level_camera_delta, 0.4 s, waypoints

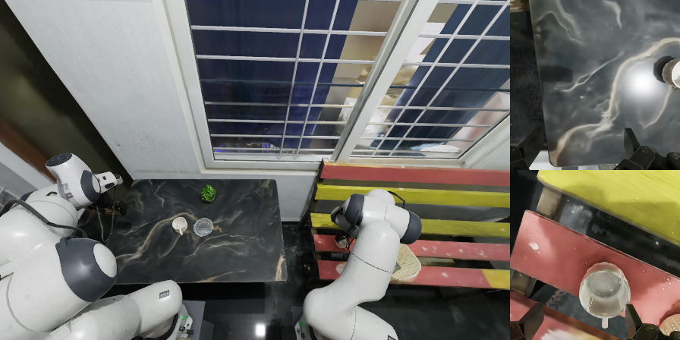R 580 1235 479, -2 100 -3, 93 3 36, 88. L -591 835 428, 1 100 0, 100 -1 -3, 87. Camera 1081, 2 77 64, 100 -3 0

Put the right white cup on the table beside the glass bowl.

R519514510503498498499 L500500500500500500501
